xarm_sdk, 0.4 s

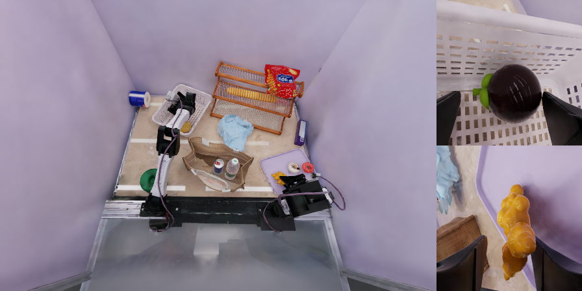R 155 -357 52, 82 27 -51, -35 -46 -81, 45. L 646 286 53, 58 71 -41, 81 -46 36, 85. Camera -108 49 967, 45 -4 -89, 0 -100 5
right.set_servo_cartesian([155.1, -357.1, 51.7, -121.9, -16.4, -61.5])
right.set_gripper_position(452)
left.set_servo_cartesian([645.7, 285.6, 52.8, 138.8, -57.2, 96.8])
left.set_gripper_position(849)

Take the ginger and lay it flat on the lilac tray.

right.set_servo_cartesian([155.1, -357.1, 51.8, -121.9, -16.4, -61.6])
right.set_gripper_position(446)
left.set_servo_cartesian([658.5, 285.6, 41.5, 138.5, -56.3, 95.2])
